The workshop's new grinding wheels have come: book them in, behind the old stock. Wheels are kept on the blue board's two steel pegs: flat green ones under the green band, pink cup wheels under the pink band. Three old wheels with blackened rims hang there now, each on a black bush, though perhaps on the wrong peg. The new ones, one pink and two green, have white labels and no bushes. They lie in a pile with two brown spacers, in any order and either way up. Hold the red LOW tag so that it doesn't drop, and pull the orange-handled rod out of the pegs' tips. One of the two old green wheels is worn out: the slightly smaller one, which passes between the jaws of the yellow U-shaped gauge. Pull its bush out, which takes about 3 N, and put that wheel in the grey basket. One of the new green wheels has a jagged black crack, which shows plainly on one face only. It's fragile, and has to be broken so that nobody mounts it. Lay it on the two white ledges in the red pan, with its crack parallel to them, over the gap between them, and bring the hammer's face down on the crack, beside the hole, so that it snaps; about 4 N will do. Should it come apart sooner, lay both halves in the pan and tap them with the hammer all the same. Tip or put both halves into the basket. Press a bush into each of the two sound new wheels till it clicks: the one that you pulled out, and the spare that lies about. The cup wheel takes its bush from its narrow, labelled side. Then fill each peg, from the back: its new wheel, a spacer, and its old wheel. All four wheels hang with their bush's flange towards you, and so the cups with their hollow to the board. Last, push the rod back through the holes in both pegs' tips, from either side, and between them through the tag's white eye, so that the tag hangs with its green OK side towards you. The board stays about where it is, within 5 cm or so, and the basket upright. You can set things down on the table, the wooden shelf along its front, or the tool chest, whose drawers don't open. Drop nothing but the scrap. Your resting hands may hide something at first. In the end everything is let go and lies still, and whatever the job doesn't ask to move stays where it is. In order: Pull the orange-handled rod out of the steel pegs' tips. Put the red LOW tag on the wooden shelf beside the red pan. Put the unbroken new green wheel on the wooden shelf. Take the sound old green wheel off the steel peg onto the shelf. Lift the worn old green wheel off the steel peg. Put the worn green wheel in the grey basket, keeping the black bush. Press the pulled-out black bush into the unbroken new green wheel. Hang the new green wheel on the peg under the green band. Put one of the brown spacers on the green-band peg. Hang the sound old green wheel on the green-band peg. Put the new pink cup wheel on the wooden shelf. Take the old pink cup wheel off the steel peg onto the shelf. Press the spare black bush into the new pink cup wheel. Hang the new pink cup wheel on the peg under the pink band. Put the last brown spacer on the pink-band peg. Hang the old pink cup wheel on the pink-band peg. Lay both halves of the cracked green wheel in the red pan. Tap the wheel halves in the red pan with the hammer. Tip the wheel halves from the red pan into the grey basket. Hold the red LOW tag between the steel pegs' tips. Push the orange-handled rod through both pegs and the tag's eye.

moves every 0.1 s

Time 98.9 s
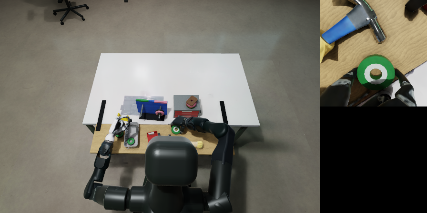C558 R526811393498600490423505564068e581724349 L451753382596479516478467592029e406789289

R504504499
R503505498
R501504499
R500504500
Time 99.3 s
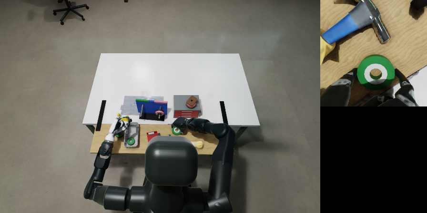C558 R527813392498600490423505564068e581725349 L451753382596479516478467592029e406789289

R500502501501499500522
R500502500501499500522
R500502500501500500517
R500501500501500501505
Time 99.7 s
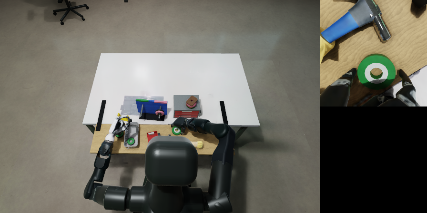C558 R528813392498600491423504564078e582726349 L451753382596479516478467592029e406789289

hold
hold
hold
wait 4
R500495500 L506500501500501502490
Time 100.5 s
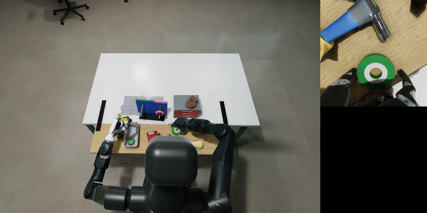C558 R528813392498600492423504564079e582725349 L451754382597479516478467592029e406789290

R500490500 L512499502500502504490
R502481498499501500500 L525499503501504509490
R506473498499502501500 L535498505502507513490
R507477502 L524496504502505509490
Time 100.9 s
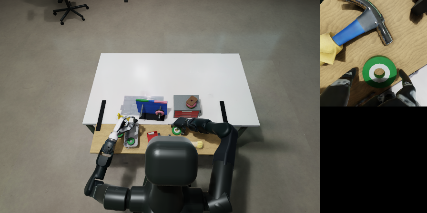C558 R528809390497599490423504564079e585721348 L461755383599490510487464592029e407788294

R516478500499505502500 L523497504502505509490
R524477493498508504500 L528502505501505512490
R527477492498508504500 L530502504501506511490e504496520
R531478493498509504500 L529500503502506510490e505496520
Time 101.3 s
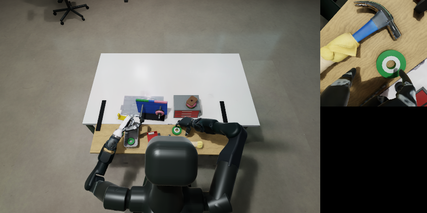C558 R536802386492599487428503570079e594716345 L470756384600505504498462592029e407786300

R532477492498510505500 L528501505502506510490
R535477490497510506500e541489477 L531502505501506510490
R526483495498508504500e531493482 L521500503501504507490
R528485494498509504500 L521501503501505507490
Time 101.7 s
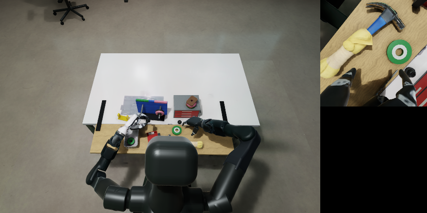C558 R545794384484598487436500577079e606711337 L480758385599517498509461592029e408784306

R532485489496509504500 L525503504501505510490
R534482485496510505500 L530503505501506511490
R528485493498508503500 L521500503501504507490
R527484493498508504500 L521500503502504507490
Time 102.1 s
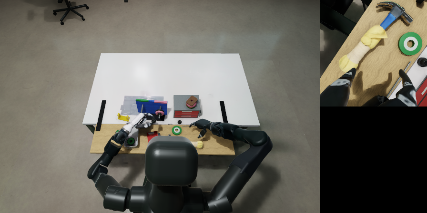C558 R555790378477596484445500584079e615708329 L488760386596529492519461590029e410781313

R530482490497509505500 L525503504501505510490
R533480486497509506500 L530502504501506511490
R527484492498507503500 L521499504502504507490
R527485492498508503500 L521500504502505507490
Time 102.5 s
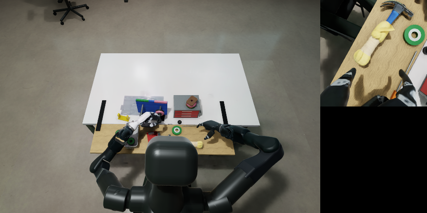C558 R565784374470594484454500589079e623705320 L497761386591540487529463588029e413778320

R529481489497509505500e523495469 L525504505501505510490
R532479486496509506500e525495464 L530503505501506511490
R527484492498508504500 L522499504501504507490
R528488490498508503500 L522501504501504508490
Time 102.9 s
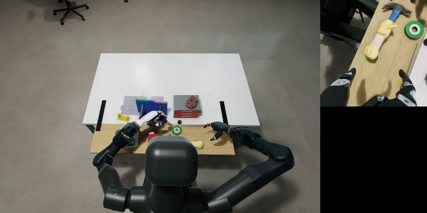C558 R574778371463592484461500592079e629703311 L506763387585549482538466586029e417775327

R529484488497509505500 L526505505501505511490
R530482487496509506500 L530505505502506511490
R529484490498508504500 L529511505502507513490
R524487492499507503500 L527520505502508515490
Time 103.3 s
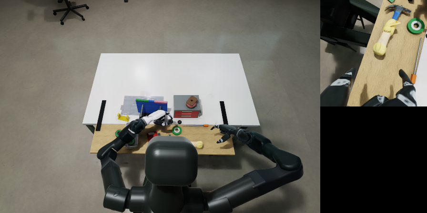C558 R583773365455588484471503596079e634702301 L516768389573564477550472582029e423769336

R514491495499505502500 L518514504501506510490
R506495498 L513517502501505510490
R501497500 L510527503502506513490
R500497500 L509525502501506511490
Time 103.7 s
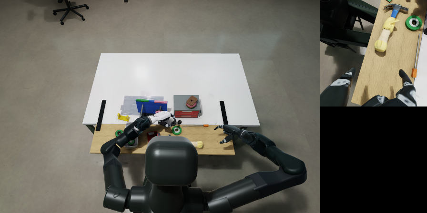C558 R586771364454587486475502597079e635701297 L521776389562574474559478578029e428766340

R499498500 L509526502501506511490
L509531503501506513490
Re502505498 L508526502501505511490
Re502505498 L509525502501505511490
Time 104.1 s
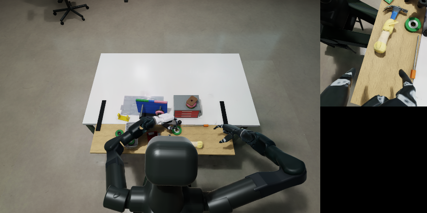C558 R585770365453587486474502596079e635701297 L524789389546584470568488572029e434763344

L508526503501505511490
R502504498 L508523503501505510490
L506515501501504506490
L504511503501502504490
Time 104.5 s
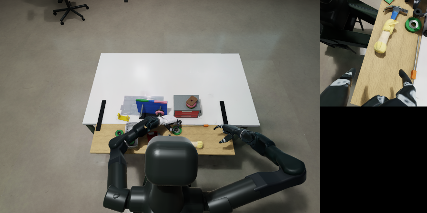C558 R585771364453587485474502596079e635702297 L527797390535588469573495568029e439762346

L503511504501502504490
L503512504500502504490
L503509503501501503490
L502507503501501503490
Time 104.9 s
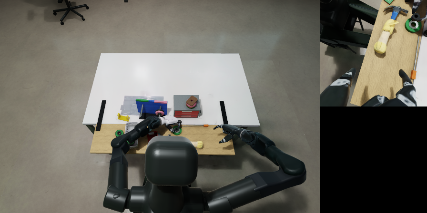C558 R585771364453587485474503596079e635702297 L527801391531590468575498566029e442762346

L501506502
L502505504
L501506505
L501505504501500501490
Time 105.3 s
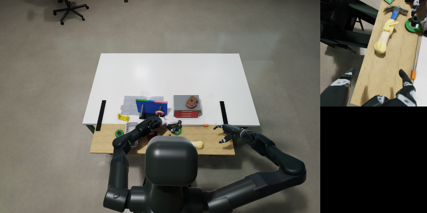C558 R585771364453587485474502596079e635702297 L528804391529590468575499566029e444762347

L500502503
L500500502
L500499502
L500499502
L500499502
L501499502
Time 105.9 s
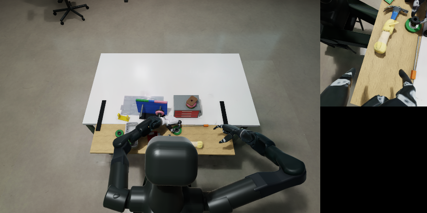C558 R585771364453587485474502596079e635702297 L528804392529590468575499566029e445762347

L500499501
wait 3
L500501502
L501503503
L501505504
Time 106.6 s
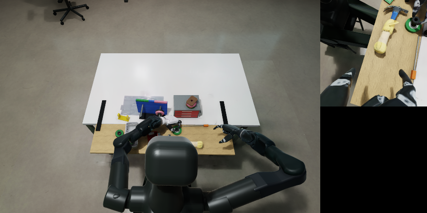C558 R585771364453587485474503596079e635702297 L528805393529591469575499566029e445762347

L502506504
L501506503
L501505503
L502505503
